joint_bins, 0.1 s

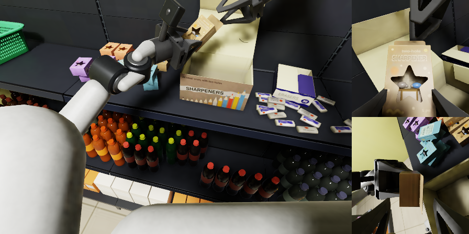R joints -89 29 -54 -51 65 68 -76, 569 -72 242, -1 86 -50, 59 -40 -70, 52. L joints -13 40 -13 -140 31 25 -18, 545 5 190, 61 -80 0, -76 -58 -29, 44. Torso joints 702. Base. Camera 67 58 386, 69 -1 -73, -1 -100 0

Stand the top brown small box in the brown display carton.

130 128 127 124 139 127 141 147 128 128 128 128 128 128 128 114 128 128 128 128
